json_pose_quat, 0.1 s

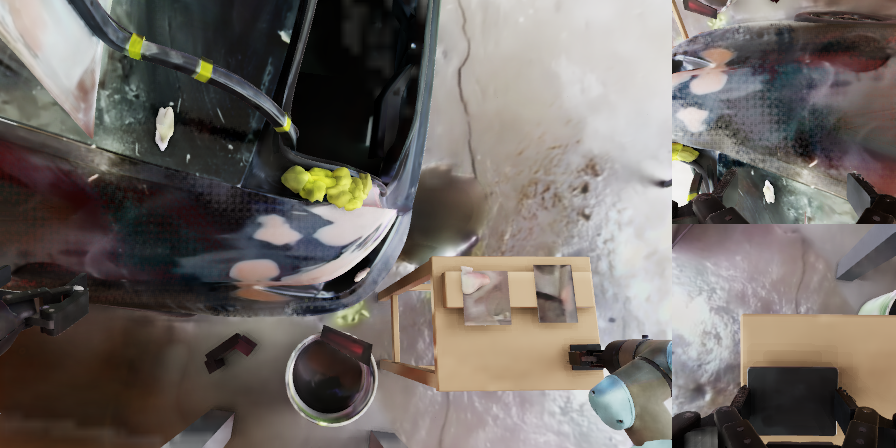R 382 -589 901, 0 0 -100, -13 99 0, 69. L 375 358 1380, 50 0 -87, -1 100 -1, 87. Camera 339 38 2003, 23 -3 -97, 12 -99 6
{"right": {"position": [0.382, -0.589, 0.901], "rotation": [0.000, 0.066, -0.998, 0.001], "gripper": 0.069}, "left": {"position": [0.375, 0.358, 1.380], "rotation": [0.259, -0.004, 0.966, -0.003], "gripper": 0.087}}

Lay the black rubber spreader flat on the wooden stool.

{"right": {"position": [0.381, -0.589, 0.891], "rotation": [0.002, 0.066, -0.998, -0.001], "gripper": 0.028}}
